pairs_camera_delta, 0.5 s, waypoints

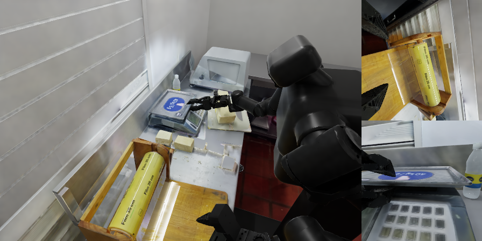R 51 -104 1398, -92 9 38, 29 81 51, 23. L 11 337 594, -68 19 70, 56 -48 67, 95. Camera 888, 1 -79 -61

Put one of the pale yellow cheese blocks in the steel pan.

R: position x=+58 y=+4 z=-37 rotation rx=+4.6 ry=-0.7 rz=-2.9 grip=+12
